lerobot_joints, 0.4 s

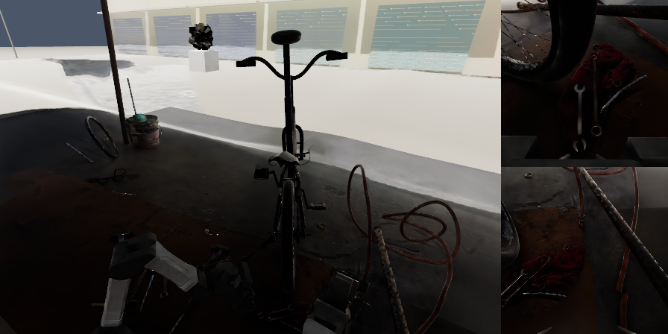R joints -1 72 70 -42 1 0, 329 -314 294, 72 -3 -70, -3 -100 1, 73. L joints -40 109 55 22 2 1, 364 -9 111, 62 -58 -53, -68 -73 0, 30. Camera -185 -366 1010, 75 49 -45, 55 -84 0
{"right_j1.pos": -0.9, "right_j2.pos": 71.8, "right_j3.pos": 70.1, "right_j4.pos": -42.4, "right_j5.pos": 1.1, "right_j6.pos": 0.2, "right_grip.pos": 99, "left_j1.pos": -40.0, "left_j2.pos": 109.0, "left_j3.pos": 54.8, "left_j4.pos": 21.9, "left_j5.pos": 2.4, "left_j6.pos": 1.5, "left_grip.pos": 40}

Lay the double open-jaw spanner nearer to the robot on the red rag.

{"done": true}
